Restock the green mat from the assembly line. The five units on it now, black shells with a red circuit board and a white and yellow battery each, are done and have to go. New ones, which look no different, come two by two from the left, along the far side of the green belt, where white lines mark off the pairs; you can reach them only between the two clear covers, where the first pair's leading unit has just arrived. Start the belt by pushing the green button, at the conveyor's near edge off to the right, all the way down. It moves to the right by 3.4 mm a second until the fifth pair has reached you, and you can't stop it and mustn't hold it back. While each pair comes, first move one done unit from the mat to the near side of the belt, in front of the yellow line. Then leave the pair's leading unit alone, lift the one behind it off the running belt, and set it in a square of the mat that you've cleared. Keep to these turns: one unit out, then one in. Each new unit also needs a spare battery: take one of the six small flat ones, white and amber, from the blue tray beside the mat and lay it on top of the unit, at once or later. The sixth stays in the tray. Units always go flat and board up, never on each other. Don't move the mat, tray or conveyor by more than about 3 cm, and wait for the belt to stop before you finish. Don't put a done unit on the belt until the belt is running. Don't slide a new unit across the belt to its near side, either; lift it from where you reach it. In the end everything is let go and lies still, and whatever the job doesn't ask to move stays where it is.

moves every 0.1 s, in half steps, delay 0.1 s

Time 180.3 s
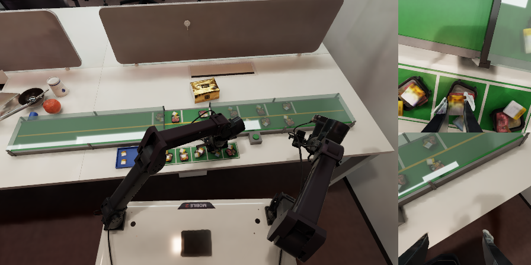C557 R602674356525577559592500460057 L513707367492596527595499530018

L502498500
L500502500
L500506502
hold
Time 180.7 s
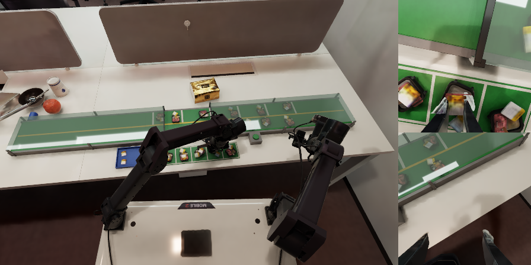C557 R602674356525577559592500460057 L514708367492596527595499530018

hold
L500494502
L500494502
L500494502
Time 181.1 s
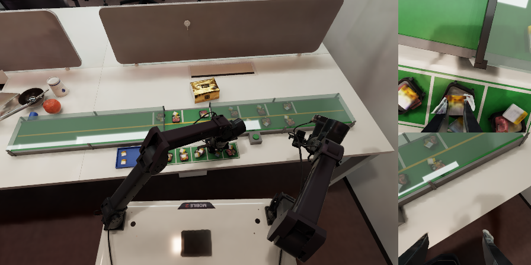C557 R602674356525577559592500460057 L514709368492596527595500530018

L500496500
hold
hold
hold
hold
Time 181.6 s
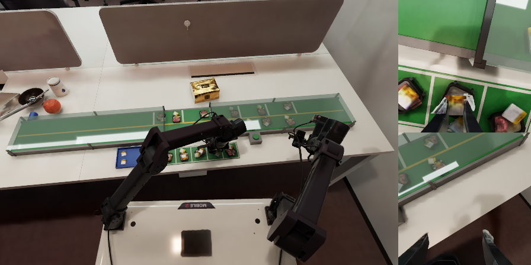C557 R602674356525577559592500460057 L514709368491596528595500530018

L500498502500502500514
L500498502500502500514
L500498500500500500511
hold
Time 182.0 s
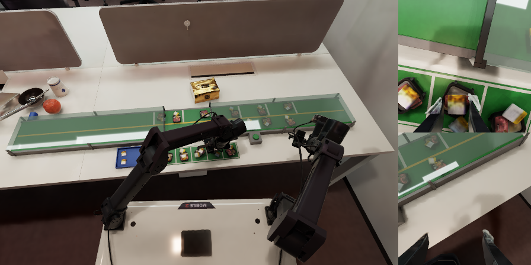C557 R602674356525577559592500460057 L514709368491596528595500530030

hold
hold
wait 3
L508484498500504500524
L514470495502506500524
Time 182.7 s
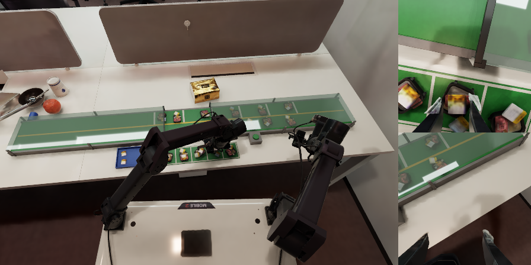C557 R602674356525577559592500460057 L514707368492596528595500530041

L519478491502522500514
L517494489502536502500
L516498493502542502500
L522492495502544498500
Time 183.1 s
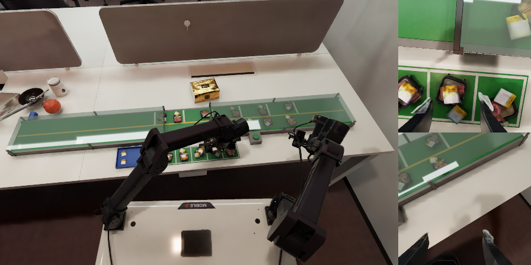C557 R602674356525577559592500460057 L516705366494595530599501516055

L522492493502544498500
L522496493502546498500
L522496493502546498500
L522496493502546496500
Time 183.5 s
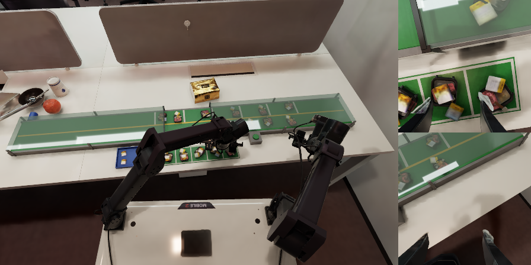C557 R602674356525577559592500460057 L520705366503595532599502486055

L520494493502544496500
L522494493502546496500
L522496493502546496500
L522496495502546496500
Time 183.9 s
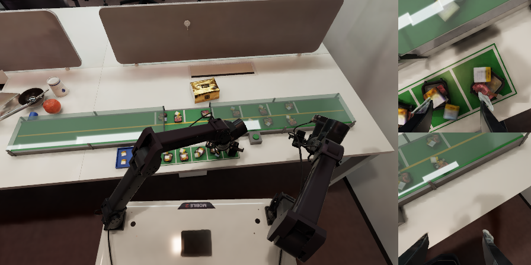C557 R602674356525577559592500460057 L522705364511594531593502463055

L520496495502544496500
L520496495502544494500
L522496495500546494500
L524494495500546494500
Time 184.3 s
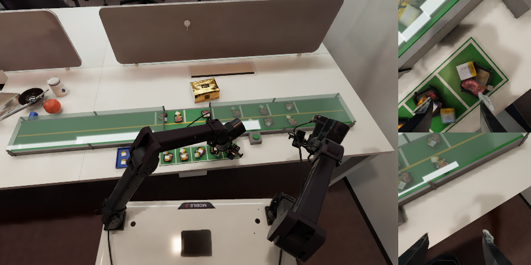C557 R602674356525577559592500460057 L525705363520594527577501436055

L522494493502544496500
L522496493502540494500
L522496493502532494500
L518496495500526494500
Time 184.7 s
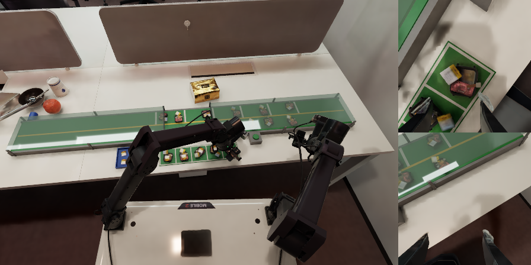C557 R602674356525577559592500460057 L527705362526594522562501421055

L514496497500516496500
L510496499498508496500
L508498500
L506502498
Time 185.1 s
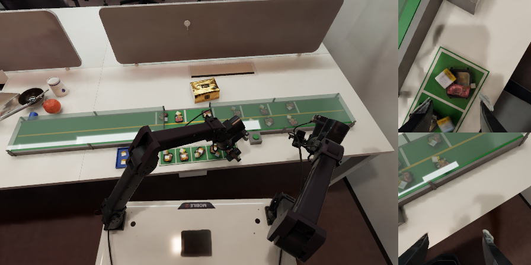C557 R602674356525577559592500460057 L529704362529593521555501417055

L506502498
L506502498
L504502498
hold
